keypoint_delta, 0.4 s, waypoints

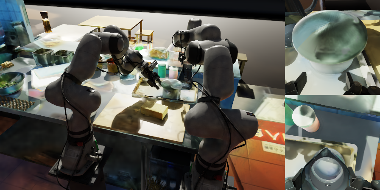R 326 661 1428, 2 97 26, 100 0 -5, 80. L 127 803 1359, 68 68 -26, -36 0 -93, 75. Camera 865, 0 54 84, 100 0 0

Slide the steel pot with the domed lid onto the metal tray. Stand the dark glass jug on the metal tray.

R500522501541500500460500505 L467475509517498516472525516
